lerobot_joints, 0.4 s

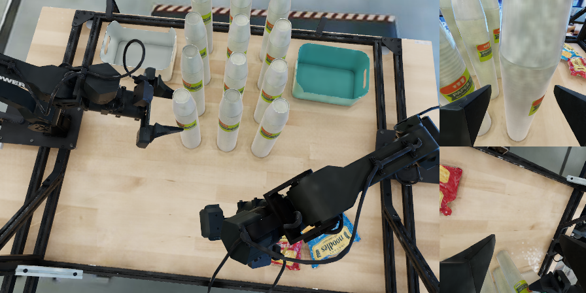R joints 32 120 124 -67 15 -74, -228 -11 225, -1 51 -86, -22 84 50, 72. L joints -1 59 27 10 -6 -3, 3 112 179, 7 -92 -39, -100 -8 1, 73. Camera -297 2 891, 31 1 -95, 9 -100 1
{"right_j1.pos": 32.3, "right_j2.pos": 120.0, "right_j3.pos": 123.9, "right_j4.pos": -66.8, "right_j5.pos": 14.9, "right_j6.pos": -74.4, "right_grip.pos": 91, "left_j1.pos": -1.3, "left_j2.pos": 58.9, "left_j3.pos": 26.7, "left_j4.pos": 9.6, "left_j5.pos": -5.8, "left_j6.pos": -3.3, "left_grip.pos": 91}

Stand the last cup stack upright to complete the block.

{"right_j1.pos": 32.3, "right_j2.pos": 120.0, "right_j3.pos": 123.9, "right_j4.pos": -66.8, "right_j5.pos": 14.9, "right_j6.pos": -74.4, "right_grip.pos": 93, "left_j1.pos": -3.2, "left_j2.pos": 39.3, "left_j3.pos": 27.6, "left_j4.pos": -11.0, "left_j5.pos": -6.9, "left_j6.pos": -4.2, "left_grip.pos": 93}
